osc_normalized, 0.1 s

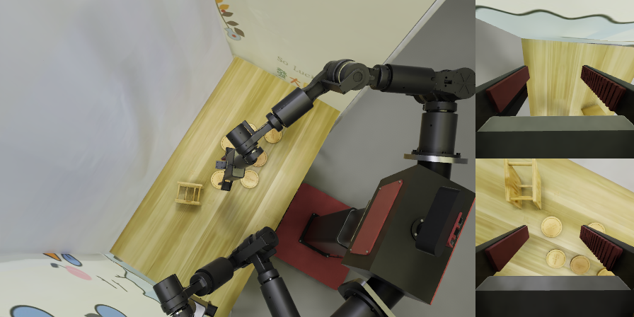R 512 66 136, 27 11 -95, 39 -92 0, 86. L 369 486 192, 0 4 -100, 100 4 0, 86. Camera 340 247 1478, 11 -19 -98, -87 -49 0

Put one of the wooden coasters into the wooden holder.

[0.010, 0.005, -0.128, -0.004, 0.020, 0.029, -1.00, 0.000, 0.000, 0.000, 0.000, 0.000, 0.000, -1.00]
